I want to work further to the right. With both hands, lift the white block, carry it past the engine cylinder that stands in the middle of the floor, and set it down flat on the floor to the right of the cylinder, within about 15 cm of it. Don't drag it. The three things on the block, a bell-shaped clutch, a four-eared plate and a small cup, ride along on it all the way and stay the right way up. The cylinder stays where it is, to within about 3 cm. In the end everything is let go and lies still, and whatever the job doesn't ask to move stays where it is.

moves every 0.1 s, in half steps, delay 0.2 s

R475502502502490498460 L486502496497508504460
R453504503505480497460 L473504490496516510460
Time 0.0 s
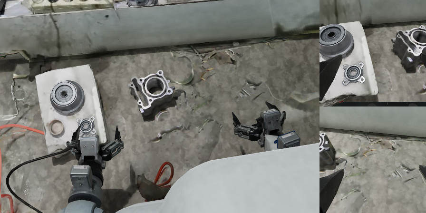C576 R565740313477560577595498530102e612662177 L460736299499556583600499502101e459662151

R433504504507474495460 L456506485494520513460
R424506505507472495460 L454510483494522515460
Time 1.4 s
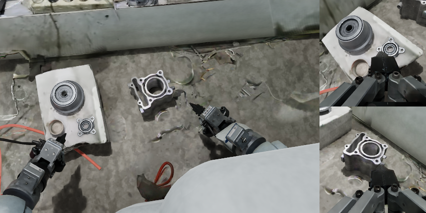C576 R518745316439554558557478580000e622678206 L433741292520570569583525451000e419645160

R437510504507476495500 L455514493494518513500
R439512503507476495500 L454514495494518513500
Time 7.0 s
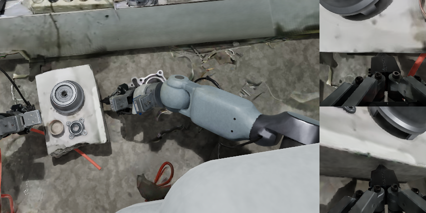C576 R452775324419558509477455586000e581689276 L405776315524589539522534409000e403664208

R484486498 L519494507
R484486498 L519494507
R484486498 L519494507
R484486498 L519494507
R484486498 L519494507
R484486498 L519494507
R484486498 L519494507
R484486498 L519494507
R484486498 L519494507
R484486498 L510496500500502498500
R484486498 L503500492
R484486498 L498500488498500500500
R484486498 L498502490
R484486498 L501502494
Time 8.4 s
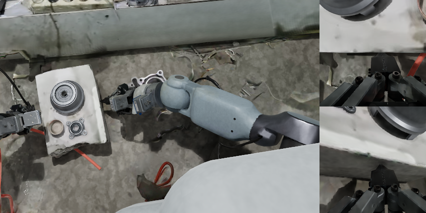C576 R452775324419558509477455586000e581689276 L406776314525589539522534408000e403664207

R484486498 L502500498
R484486498 L508498501502500498500
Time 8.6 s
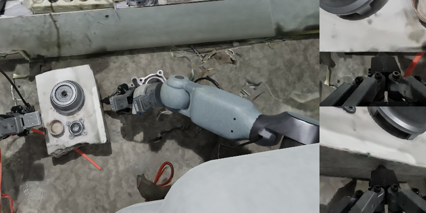C576 R452775324419558509477455586000e581689276 L406776313525589538522534408000e403664207

R484486498 L510496504
R484486498 L513494506502502498500
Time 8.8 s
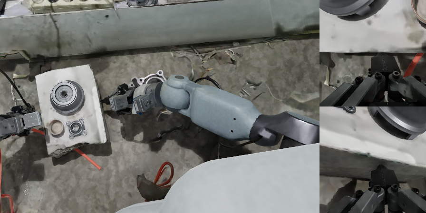C576 R452775324419558509477455586000e581689276 L406776313524589539522534408000e403664207

R484486498 L519492509503502496500
R484486498 L521492509
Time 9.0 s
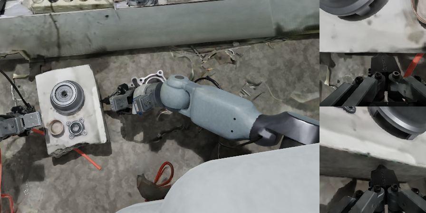C576 R452775324419558509477455586000e581689276 L406776313524589539522534409000e403664207

R484486498 L519492509
R484486498 L519492509
R484486498 L519492509
R484486498 L519492509
R484486498 L519492509
R484486498 L519492509
R484486498 L519492509
R484486498 L519492509
R484486498 L519492509
R484486498 L519492509
R484486498 L519492509
R484486498 L519492509
R484486498 L519492509
R463464488500498510500 L536486516505504493500
R443442479500496514500 L553478522507506491500
R429424473501494518500 L564472530510506489500
R418406469501492522500 L577464536512508486500
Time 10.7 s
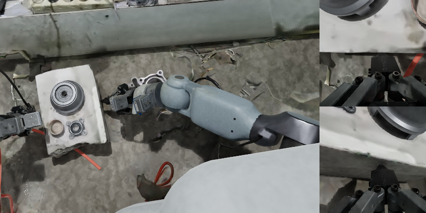C576 R452775324419558509477455586000e581689276 L406776313524589539522534409000e403664207

R408392466500490526500 L587456542513510484500
R397378462502490529500e483494516 L594448547515510482500
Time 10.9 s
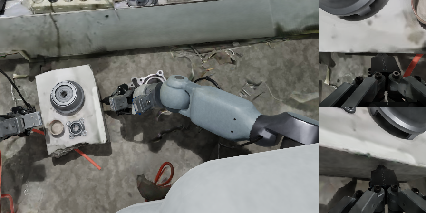C576 R452775324420559509476455586000e582689276 L406776313524589538522534408000e403664206

R396372464502492529500e487492518 L592440549515510482500
R398372464504490527500 L589436550517510482500
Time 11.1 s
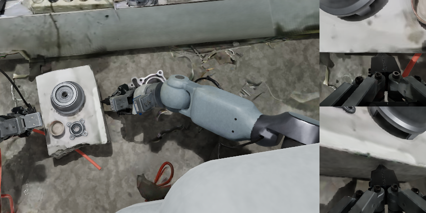C576 R452774324419559508477456587000e583689276 L406775312524589538522533408000e403663206

R401370460502490527500 L590432548517510484500
R405370459502490527500 L592430547515510484500
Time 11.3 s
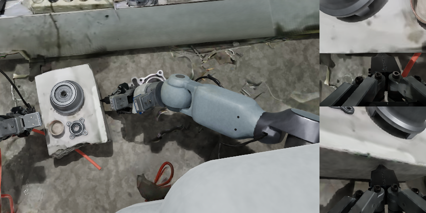C576 R452771325419558509477455586000e584688278 L406773313525589538522533408000e402662205

R411364458502488527500 L594420547515510484500
R415356459502488527500 L596412549515510484500
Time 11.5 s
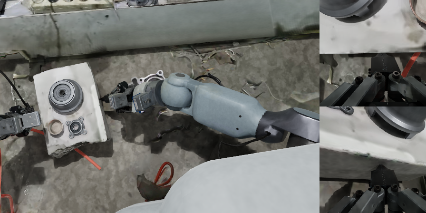C576 R452769324419558509477455586000e586688278 L406771312524589538522533408000e401661204

R423346460502490527500e511488520 L600400548515510482500
R431338463502490525500e519484521 L604394544515510482500
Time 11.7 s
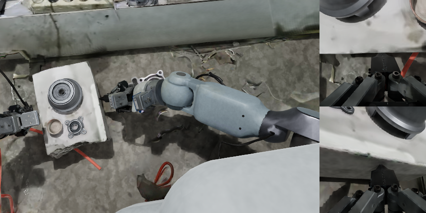C576 R453765324419558509477455586000e588687279 L407767312524589538522533408000e400658203

R443332463502488525500 L615388542515510484500
R455330461502488525500 L623386539515512484500
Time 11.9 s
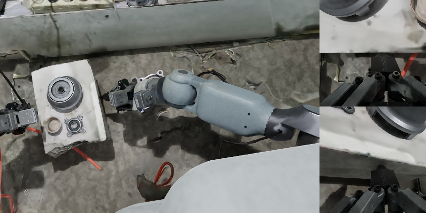C576 R454759325419558509477455586000e592685280 L408760313525589538522533408000e398655202

R471338465502490525500 L638390539515514482500
R481346469503490523500 L648396539513514482500
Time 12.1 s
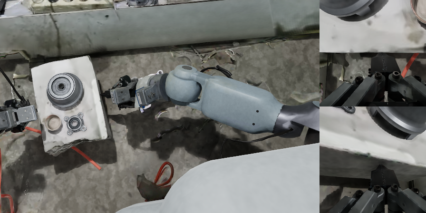C576 R458751324419558509477455586000e598683281 L412752313526588539522533408000e396650200

R492360472503490521500 L658410537513514482500
R500370474503492521500 L665418536513514482500
